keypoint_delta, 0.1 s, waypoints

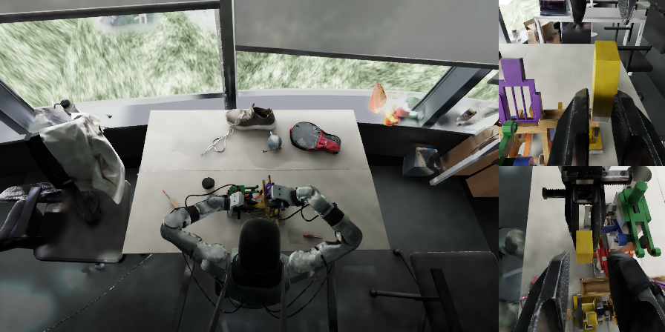R 94 916 319, -78 62 3, 3 -1 100, 28. L 52 965 318, 99 12 -2, -2 1 -100, 14. Camera 1154, 2 89 46, 100 -2 0

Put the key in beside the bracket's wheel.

R488510497500500493500500503 L500501500500498514500498485
